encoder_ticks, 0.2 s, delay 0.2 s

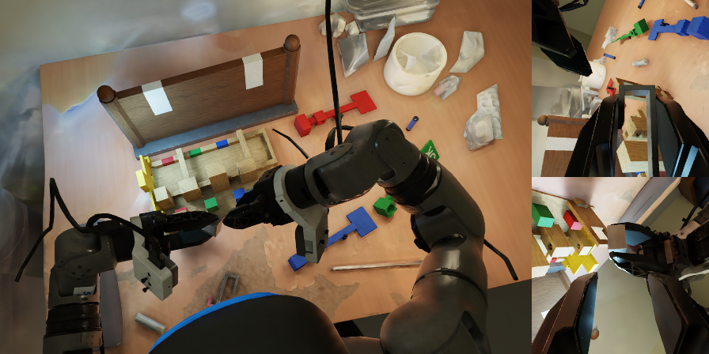R joints -45 -47 10 -18 -31 -72 57, 231 -34 175, 21 71 -67, -51 66 55, 34. L joints -42 36 -21 21 -7 -62 -71, 240 7 133, -13 -94 -30, -39 33 -86, 23. Camera 90 -14 687, 32 -14 -94, -40 -92 0
1539,1509,2164,1848,1691,1231,2701,34,1573,2454,1809,2282,1969,1344,1243,23

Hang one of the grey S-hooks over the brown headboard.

1514,1509,2189,1857,1680,1203,2708,34,1570,2457,1808,2291,1965,1340,1255,0
